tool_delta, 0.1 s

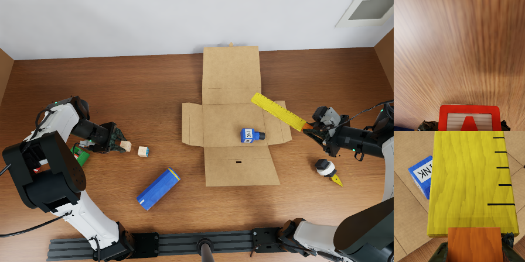R 323 605 246, -61 62 50, 62 -1 78, 20. L -266 755 245, 52 85 -7, 10 2 99, 29. Camera 797, -1 93 37, 100 1 0

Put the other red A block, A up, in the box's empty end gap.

R500500500500500500496 L489515472494524503495
